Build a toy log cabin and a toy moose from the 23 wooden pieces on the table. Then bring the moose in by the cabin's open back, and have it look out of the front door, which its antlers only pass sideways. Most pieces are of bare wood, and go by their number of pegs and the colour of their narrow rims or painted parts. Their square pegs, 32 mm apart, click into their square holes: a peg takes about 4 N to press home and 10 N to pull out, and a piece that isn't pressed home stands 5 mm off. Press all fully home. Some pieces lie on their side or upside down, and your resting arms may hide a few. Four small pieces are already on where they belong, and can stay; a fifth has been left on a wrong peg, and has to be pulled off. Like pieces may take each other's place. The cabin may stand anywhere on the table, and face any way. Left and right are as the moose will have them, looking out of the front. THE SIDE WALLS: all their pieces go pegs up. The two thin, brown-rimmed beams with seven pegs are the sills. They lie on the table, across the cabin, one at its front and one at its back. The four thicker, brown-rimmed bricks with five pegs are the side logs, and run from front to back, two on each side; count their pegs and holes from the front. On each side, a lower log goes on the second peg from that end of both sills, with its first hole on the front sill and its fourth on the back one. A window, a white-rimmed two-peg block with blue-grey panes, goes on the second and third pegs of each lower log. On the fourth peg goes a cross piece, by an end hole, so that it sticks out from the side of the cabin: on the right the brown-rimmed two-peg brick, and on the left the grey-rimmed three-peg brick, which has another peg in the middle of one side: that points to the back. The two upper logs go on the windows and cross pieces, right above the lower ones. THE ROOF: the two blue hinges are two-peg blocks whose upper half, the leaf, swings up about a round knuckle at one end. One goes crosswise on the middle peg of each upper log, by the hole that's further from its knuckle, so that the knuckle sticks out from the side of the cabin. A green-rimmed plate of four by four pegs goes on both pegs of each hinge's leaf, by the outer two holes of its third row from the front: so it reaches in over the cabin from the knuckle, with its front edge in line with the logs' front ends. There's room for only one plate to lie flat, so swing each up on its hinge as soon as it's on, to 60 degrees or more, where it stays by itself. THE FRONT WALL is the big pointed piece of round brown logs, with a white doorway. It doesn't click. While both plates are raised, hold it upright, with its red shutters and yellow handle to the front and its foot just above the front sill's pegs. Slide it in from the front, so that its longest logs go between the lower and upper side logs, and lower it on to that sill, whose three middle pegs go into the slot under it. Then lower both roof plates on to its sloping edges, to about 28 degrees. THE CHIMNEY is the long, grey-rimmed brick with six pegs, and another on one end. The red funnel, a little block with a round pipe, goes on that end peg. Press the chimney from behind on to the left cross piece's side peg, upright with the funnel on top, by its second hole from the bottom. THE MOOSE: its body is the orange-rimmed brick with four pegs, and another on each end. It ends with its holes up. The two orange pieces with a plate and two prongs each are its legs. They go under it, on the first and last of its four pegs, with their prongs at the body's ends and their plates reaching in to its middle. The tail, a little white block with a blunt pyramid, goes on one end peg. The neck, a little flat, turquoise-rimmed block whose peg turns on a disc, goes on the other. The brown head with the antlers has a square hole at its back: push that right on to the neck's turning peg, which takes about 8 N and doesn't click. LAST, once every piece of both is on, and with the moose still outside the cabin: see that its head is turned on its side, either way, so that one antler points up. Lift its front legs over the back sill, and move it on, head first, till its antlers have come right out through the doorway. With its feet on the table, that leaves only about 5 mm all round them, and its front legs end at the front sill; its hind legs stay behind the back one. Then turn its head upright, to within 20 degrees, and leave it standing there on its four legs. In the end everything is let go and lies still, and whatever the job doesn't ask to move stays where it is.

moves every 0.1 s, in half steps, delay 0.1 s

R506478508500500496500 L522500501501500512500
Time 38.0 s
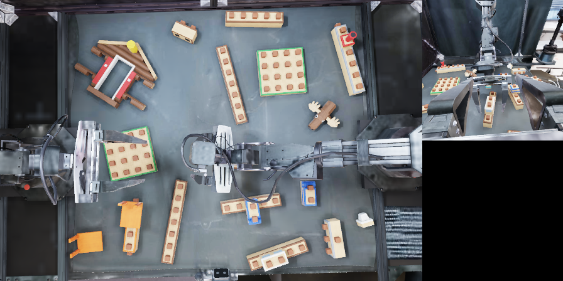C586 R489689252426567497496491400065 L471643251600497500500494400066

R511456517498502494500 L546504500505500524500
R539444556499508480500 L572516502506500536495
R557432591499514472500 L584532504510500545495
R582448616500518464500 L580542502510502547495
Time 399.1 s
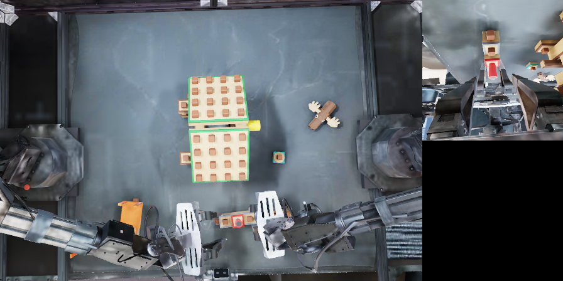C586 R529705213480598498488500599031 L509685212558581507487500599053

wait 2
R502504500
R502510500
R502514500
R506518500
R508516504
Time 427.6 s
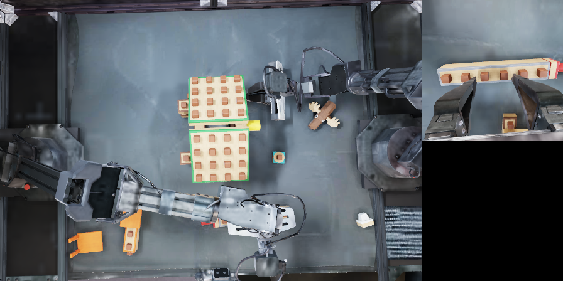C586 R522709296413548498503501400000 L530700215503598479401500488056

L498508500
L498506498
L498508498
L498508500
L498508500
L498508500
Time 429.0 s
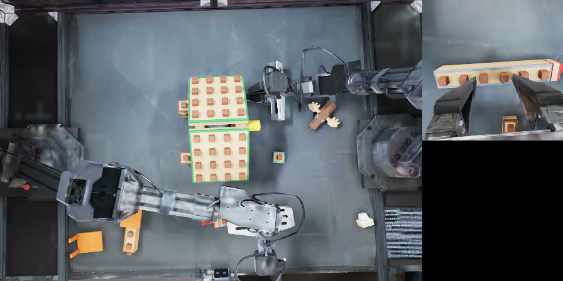C586 R522709296413548498503501400000 L530702215502598479401500488045

L500498500500498500460
L500498502500498500460
L500498502500498500460
hold
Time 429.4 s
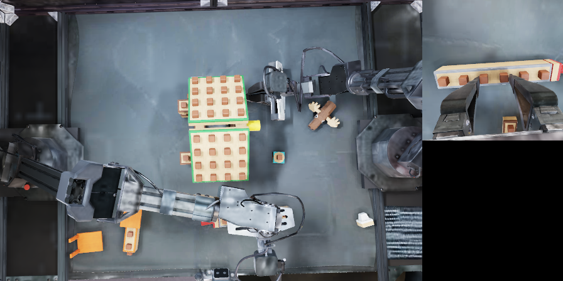C586 R522709296413548498503501400000 L530702215502598479401500489045

hold
L500476502
L500450500
L502400506496502496490
L502362508492504492490
L501332522481498485490
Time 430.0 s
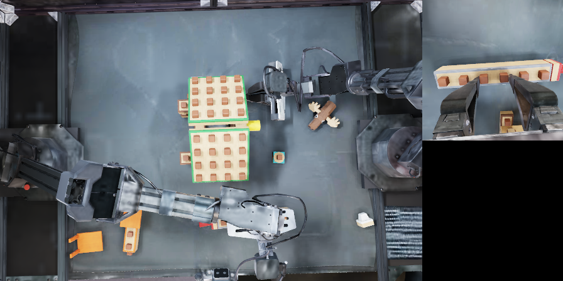C586 R522709296413548498503501400000 L528693214500598478401498490045

L500320542471490481490
L499324566459478474490
L492336582451470472490
L489356590445460469490
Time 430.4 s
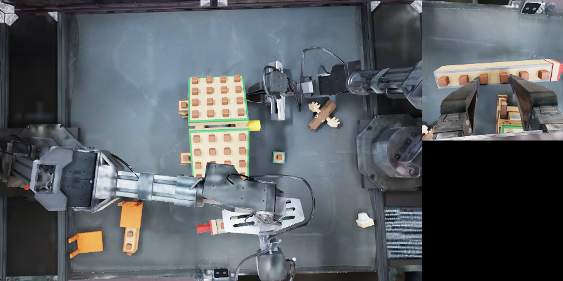C586 R522709296413548498503501400000 L528666222514590458402505479045

L487370589446454467490
L483386591448448467490
L479396593449446469490
L475410599451442472490
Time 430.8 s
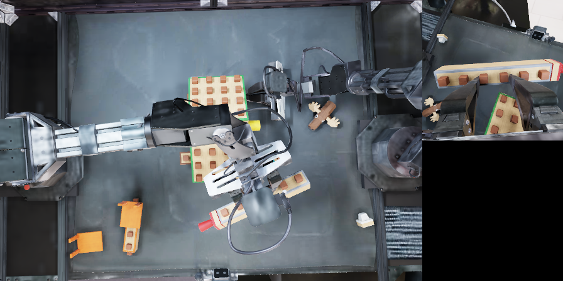C586 R522709296413548498503501400000 L525647238543569442415510449045

L471420605453440474490
L464432610455440476490
L458442616455438478490
L448456618455436480490
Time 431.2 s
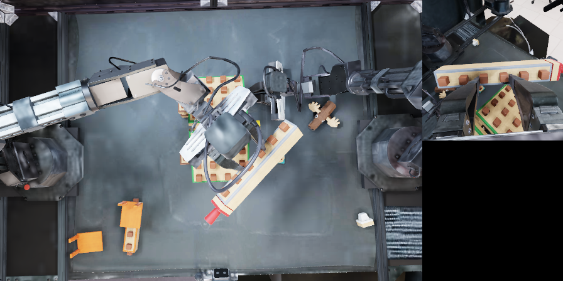C586 R522709296413548498503501400000 L519635257572546448440502420045

L440464621455436480490
L428482619455436482490
L422492618455436484490
L410508610453438486490
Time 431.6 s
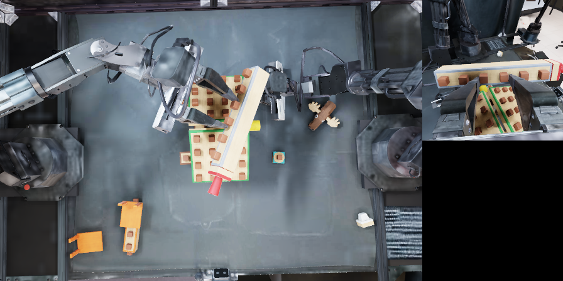C586 R522709296413548498503501400000 L507631277592526471474483405045

L403520603451440485490
L395540593449442485490
L392550583447444485490
L391570567443448483490
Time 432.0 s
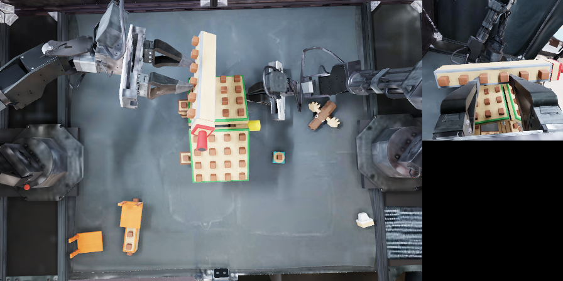C586 R522709296413548498503501400000 L489635292599513500506455411045

L391586553441452483490
L400604531435460481490
L409614515433466479490
L430622496431478476490
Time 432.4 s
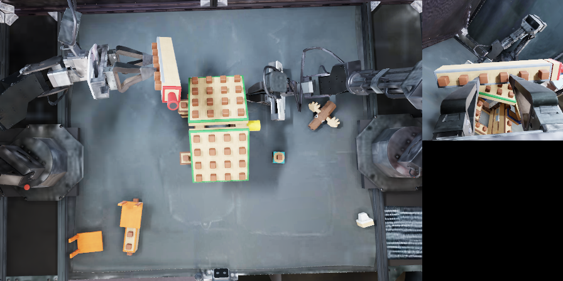C586 R522709296413548498503501400000 L471650298597506523519424438045

L447628485429484474490
L469626478427492472490
L481622477427498472490
L495610482439502479490
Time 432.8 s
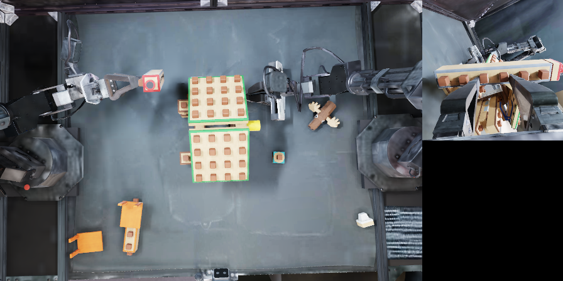C586 R522709296413548498503501400000 L465671295596501527508403477045

L503600484449502483490
L521566487468502490490
L540534492486502495490
L547514490
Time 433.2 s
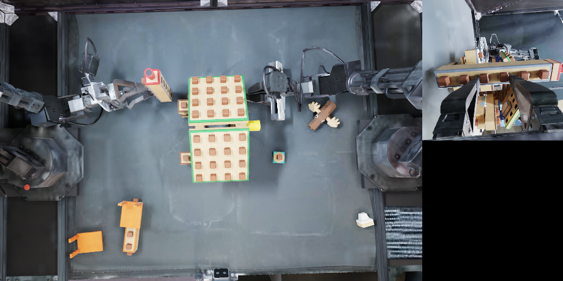C586 R522709296413548498503501400000 L467682294596500527500400499045

L540510494
L522510497
L508510496
L500510496
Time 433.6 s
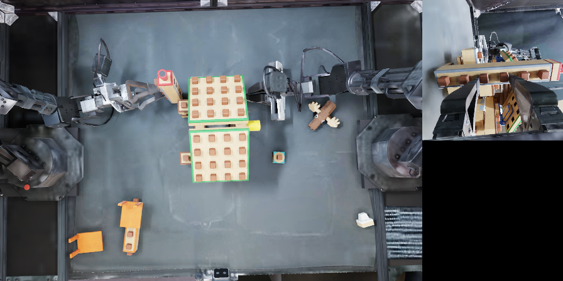C586 R522709296413548498503501400000 L472682294596500527500400499045

L500510494
L500512494
L500510494
L500504494
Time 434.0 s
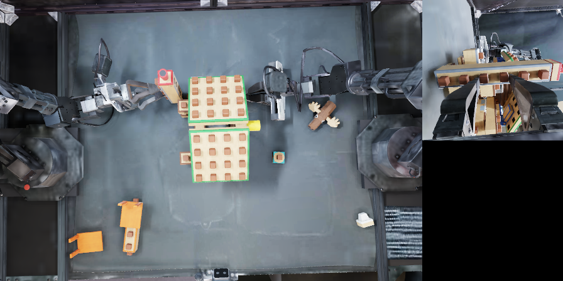C586 R522709296413548498503501400000 L472683294596501527500400500045

L500502494
hold
hold
hold
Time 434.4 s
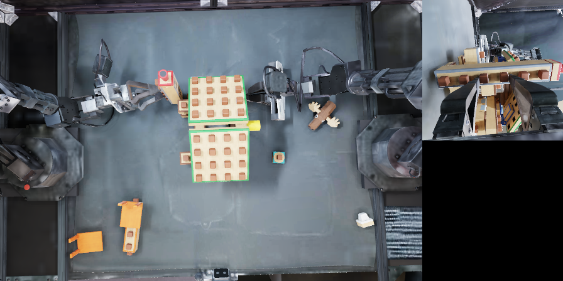C586 R522709296413548498503501400000 L472683294597500526500400500045

hold
L502498494
L504494490500502498490
L503494490
L502496494
L504496496
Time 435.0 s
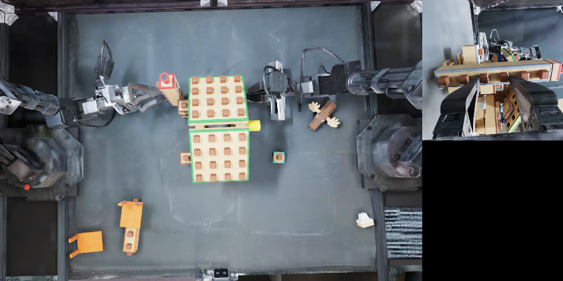C586 R522709296413548498503501400000 L473683292597500525500400500045

L508498498
L510498501
L510496503
L510496503
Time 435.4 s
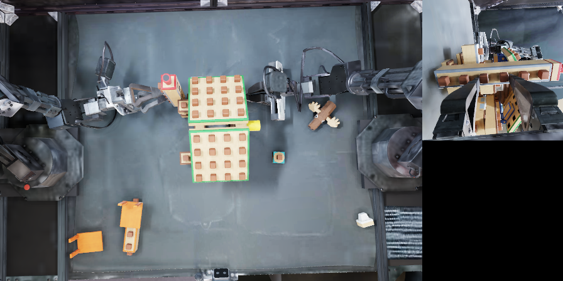C586 R522709296413548498503501400000 L474683292597500525500400500045

L508496502
L506496502
L504496502
L504496502
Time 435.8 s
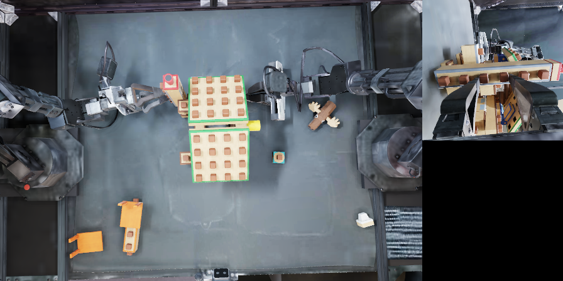C586 R522709296413548498503501400000 L475683292597500525500400500045

L502496502
L502496500
L500496500
L500496500
hold
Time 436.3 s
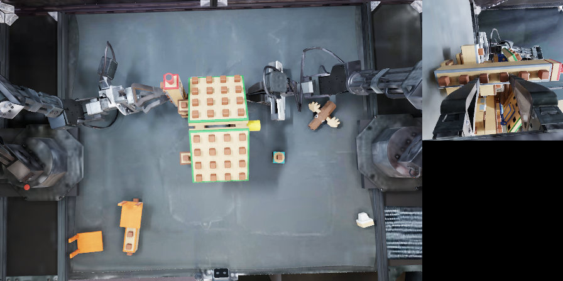C586 R522709296413548498503501400000 L475683292597500525500400500045

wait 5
L494498506
L486498507
L488500507
L488500505
L488500503
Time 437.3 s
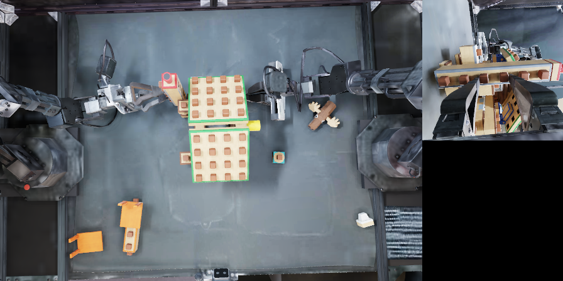C586 R522709296413548498503501400000 L475682292597499524499400500045

L490500499
L496500498
L500502498
L504502498
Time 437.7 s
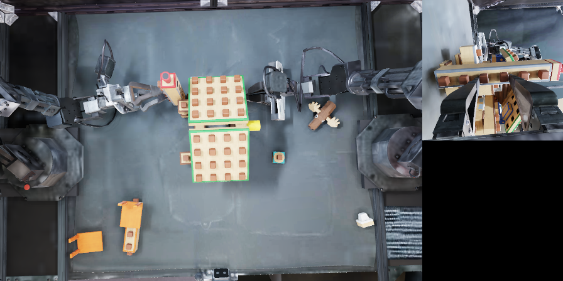C586 R522709296413548498503501400000 L474682293597499525499400500045

L508502496
L510502499
L506500500
hold
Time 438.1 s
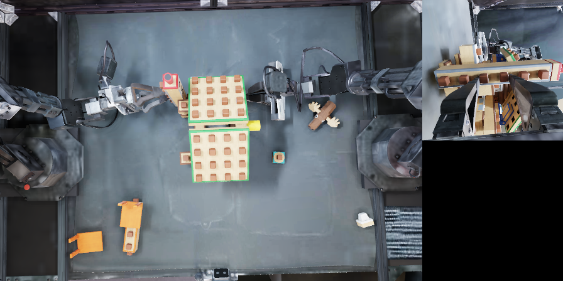C586 R522709296413548498503501400000 L475682292597500525500400500045

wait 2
L494500506500498500490
L486502509
L484502507
L482502505
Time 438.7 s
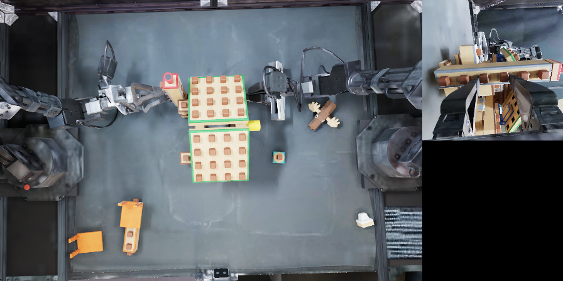C586 R522709296413548498503501400000 L475682293597499525499400500045

L490504497
L496504492
L502504492
L504506494
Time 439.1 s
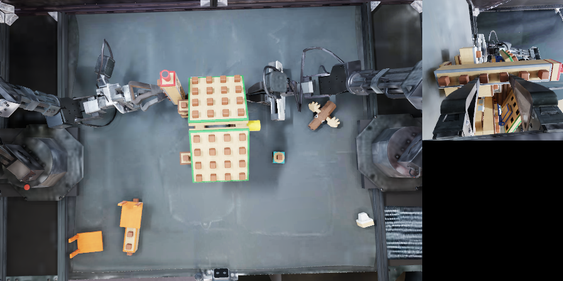C586 R522709296413548498503501400000 L474682293597499526499400500045

L506504494
L508504496
L506504498
L504502500
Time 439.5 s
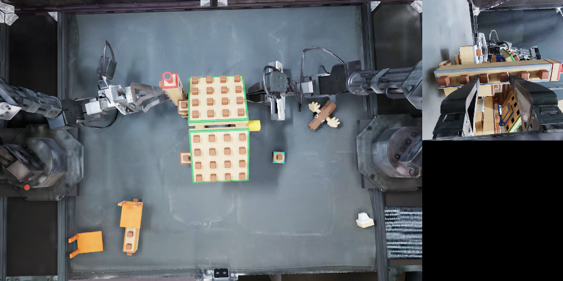C586 R522709296413548498503501400000 L475682292597500526499400500045

hold
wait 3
L502502498
L504502498
L506502498
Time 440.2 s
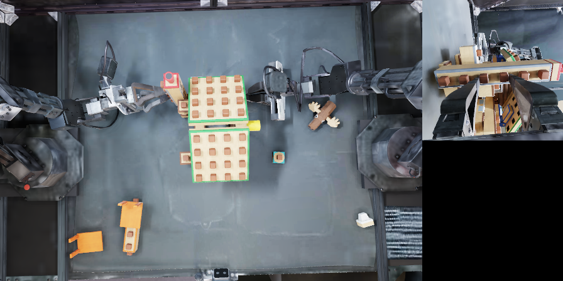C586 R522709296413548498503501400000 L476682292597500526499400500045

L508502500
L510504501
L512504501
L508504500
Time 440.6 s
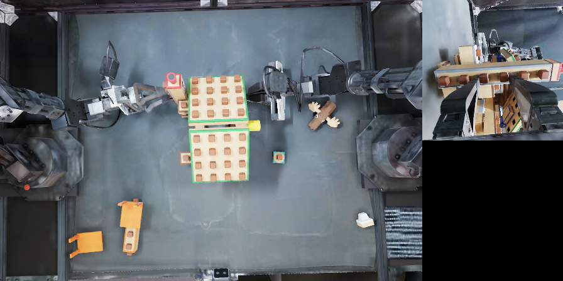C586 R522709296413548498503501400000 L477682292597500526500400500045

L504504500
hold
hold
R494496498500498502500 L506500498
R488494497 L510498497500500498490
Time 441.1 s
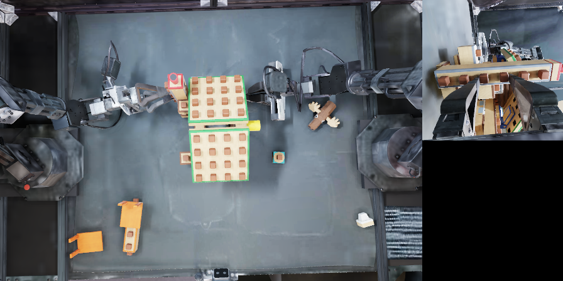C586 R522709296413548498503501400000 L478682292597500526500400500045

R484492495500498504500 L514496495500502498490
R480488493 L516496493500504496490
R484488497 L512496493
R484488497 L510496493
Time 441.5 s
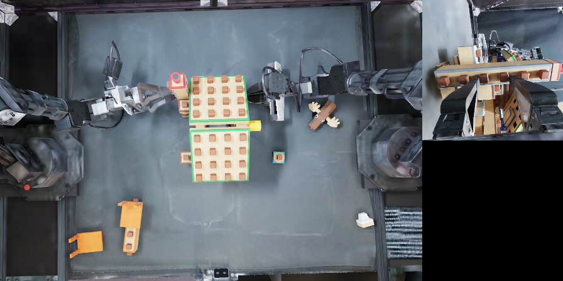C586 R521709296412548498504501400000 L479682292596499526499400500045

R486488495 L508494492
R486488495 L508496492
R490492497 L504498494
R496494500 L500498498500502500490
R498496502 L498500498
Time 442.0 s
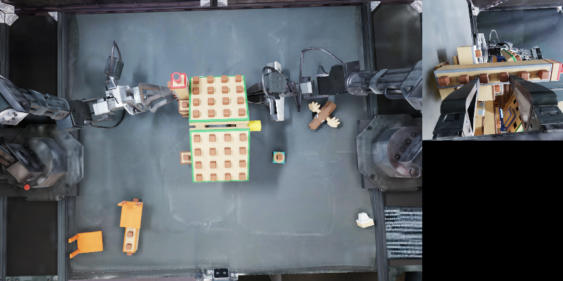C586 R521709296412548498503501400000 L480682292597499526499400500045

R502498502500500500500 L496500500
R506500504 L492502502500498502490
R506500504 L492502502
R504500504 L492500500
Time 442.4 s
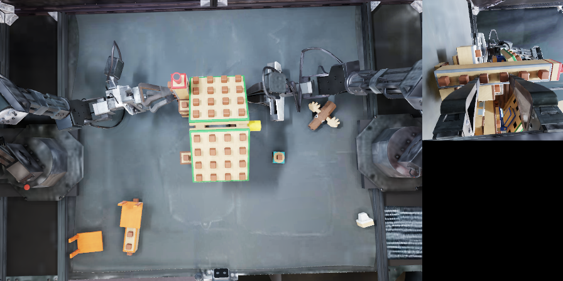C586 R521709296412548497504501400000 L480682292597499526499400500045

R504500504 L492502500
R504500504 L492502500
R506500506 L494502500
R504500504 L494502500
R504500504 L494502502
R504500504 L494502502
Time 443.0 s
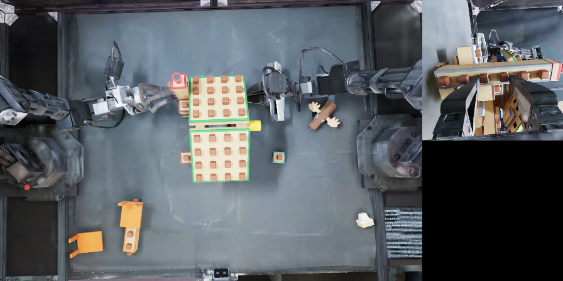C586 R521709295412548497504501400000 L480682292597499526499400500045

R502500504 L496502500
R502498504
R502496506
R502498504
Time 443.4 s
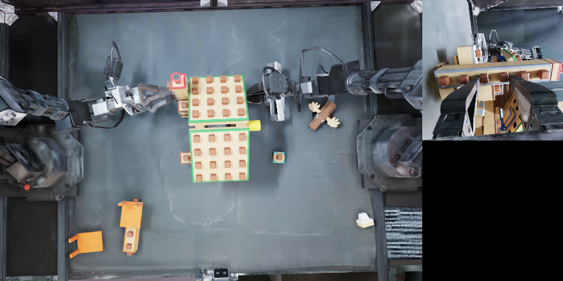C586 R521709295412548497505501400000 L479682292597499526499400500045

hold
R522488503 L498502502500500500514
R544480502 L498502502500500500513
R566470463492500496514 L498502502500500500511
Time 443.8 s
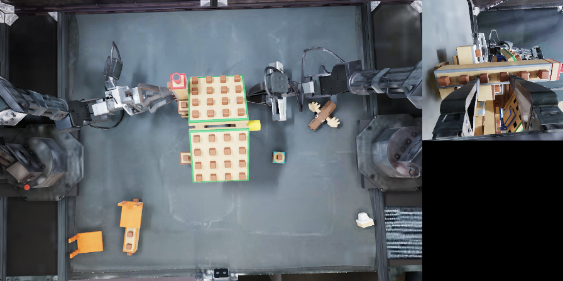C586 R525709296413549497504501400000 L479682292597499526499400500056

R574460424484496493510
R568460381481488487518 L480498495
R563466361481480483511 L458494490
R560472349483472477519 L470464450516516507500
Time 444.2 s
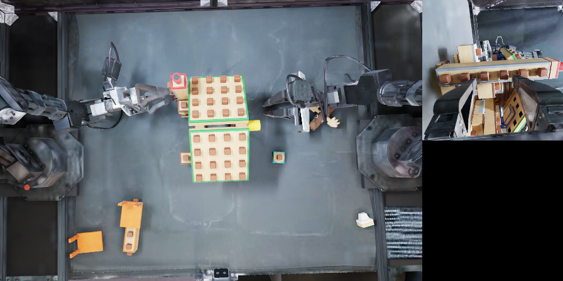C586 R539704280418556489506488401020 L476682291597500526500400500056

R562474347485470475513 L492436414531532514500
R559468353491470476518 L512442378543548520500
R559460355495468480512 L519460359547556522500
R553450360497466486518 L517478359551558521500
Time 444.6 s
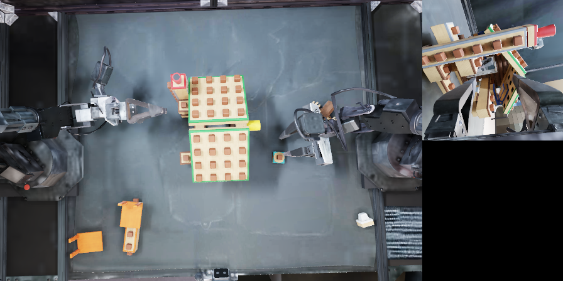C586 R550698255430566472516477404042 L475672274600506504506403477056

R549444362494466492512 L513484364553558517500
R555442363490462492517 L508490376557556513505
R563442363486460491511 L506488386560554509505
R583452370485456483507 L501486394560554503500
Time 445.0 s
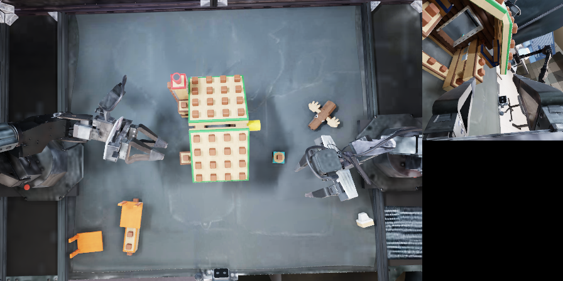C586 R560689232441568455531468411063 L475671252595519474501417445060

R594456375485456475500 L499486396560554499500
R612468393494456464500 L495486402560554495500
R625476408502456458500 L493484406559554491500
R631492443518462453500 L489482409557554487500
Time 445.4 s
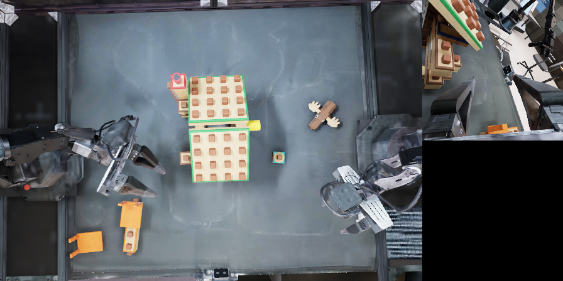C586 R580685213470574440540453422064 L473670234582531452477441422061

R632500469531468449500 L486480411555556483500
R616508502548480456500 L480480411551558481500
R599512523558488463500 L478478413549558478500
R564514533565496479500 L472480414545558476500
